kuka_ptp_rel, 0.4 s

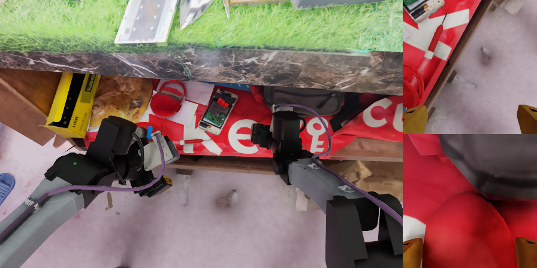R joints 11 117 62 8 7 8, 485 -208 13, 69 0 -73, 0 -100 0, 74. L joints -21 87 59 -34 22 33, 313 94 119, 27 -51 -82, -86 -50 3, 74. Camera 155 -20 760, 37 3 -93, 8 -100 0

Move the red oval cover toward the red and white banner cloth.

R: PTP_REL {A1 0.02, A2 -2.57, A3 1.04, A4 -3.27, A5 0.04, A6 -0.02}
R: GRIP(65.0)
L: PTP_REL {A1 -0.02, A2 -0.18, A3 -0.06, A4 0.03, A5 -0.03, A6 -0.03}
L: GRIP(92.6)
